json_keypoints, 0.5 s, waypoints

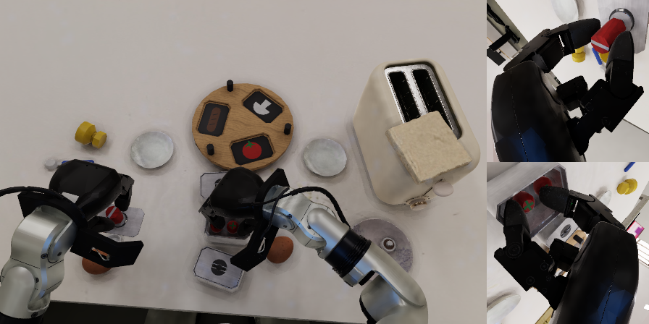R 251 26 28, -12 5 -99, 27 96 2, 24, tips 5 69 130, 3 101 126, -40 44 61. L 232 208 111, -5 1 -100, -92 39 5, 18, tips -2 -75 129, -2 -98 132, -41 -42 56. Camera 50 -8 677, 45 3 -89, 6 -100 0
{"right": {"points": [265.3, 20.5, 147.4, 245.2, 5.1, 28.0, 257.0, 47.8, 28.8], "thumb": [4.9, 69.2, 130.3], "index": [3.4, 101.0, 126.3], "middle": [-40.2, 44.5, 60.8]}, "left": {"points": [238.1, 207.1, 231.3, 214.9, 215.9, 112.4, 250.0, 200.8, 110.5], "thumb": [-1.6, -75.0, 129.1], "index": [-2.2, -98.4, 132.3], "middle": [-40.8, -41.8, 55.8]}}

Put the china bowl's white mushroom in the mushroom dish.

{"right": {"points": [267.3, 12.9, 185.4, 245.0, -5.3, 66.1, 258.7, 44.8, 67.2], "thumb": [5.0, 69.4, 130.2]}, "left": {"points": [239.1, 207.5, 231.0, 223.7, 212.5, 111.7, 242.1, 204.7, 110.6], "thumb": [-1.6, -75.1, 129.0], "index": [-2.3, -98.8, 132.4]}}
